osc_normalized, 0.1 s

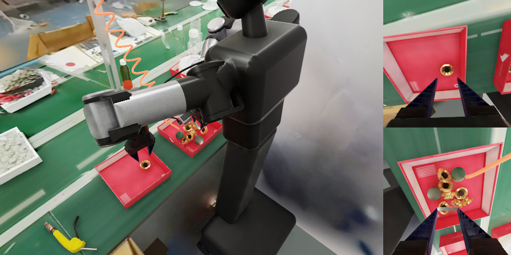R 195 21 82, 12 -2 -99, 98 -17 12, 50. L 246 314 75, 0 0 -100, -18 -98 0, 52. Camera -317 657 942, 44 -51 -73, -74 -67 2

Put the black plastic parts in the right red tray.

[0.004, -0.048, 0.011, 0.000, 0.000, 0.000, 0.24, 0.000, 0.000, 0.000, 0.000, 0.000, 0.000, -0.02]
